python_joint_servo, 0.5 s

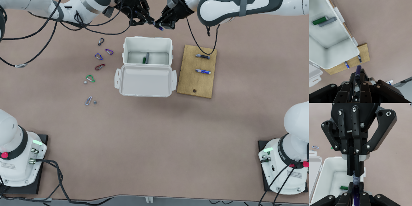R joints -22 49 68 -113 -12 160 -53, 501 -9 214, -2 70 -71, 100 1 -1, 13. L joints -20 20 -22 -113 -55 148 -59, 500 24 235, 1 -69 -72, 90 -31 31, 12. Camera -271 -11 1123, 41 1 -91, 3 -100 1
right.servo_j([-0.382, 0.859, 1.184, -1.971, -0.210, 2.789, -0.933])
right.gripper.move(0.013)
left.servo_j([-0.341, 0.349, -0.384, -1.964, -0.955, 2.591, -1.023])
left.gripper.move(0.012)

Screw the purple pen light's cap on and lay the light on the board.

right.servo_j([-0.383, 0.861, 1.184, -1.970, -0.209, 2.798, -0.934])
right.gripper.move(0.000)
left.servo_j([-0.212, 0.439, -0.560, -1.937, -0.881, 2.672, 0.240])
left.gripper.move(0.000)
